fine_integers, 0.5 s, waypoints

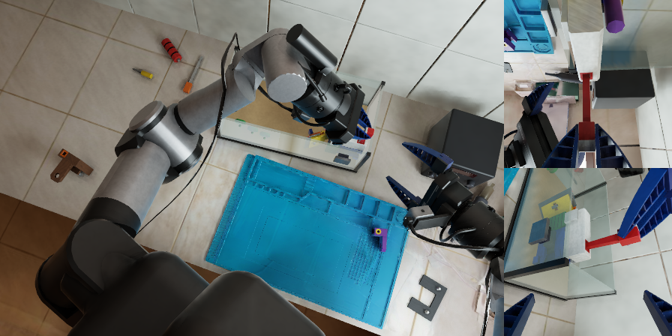R 526 -71 179, 20 92 -33, 42 22 88, 99. L 522 25 217, 30 -64 -70, 91 41 1, 13. Camera 127 12 1055, 21 17 -96, 64 -77 0
52570,-7106,17886,-7109,-23797,-17644,9884,52222,2473,21739,13126,20320,-5366,1327

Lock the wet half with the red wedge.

52554,-7092,17863,-7114,-23797,-17645,9856,52201,2530,20683,13133,20343,-5364,0
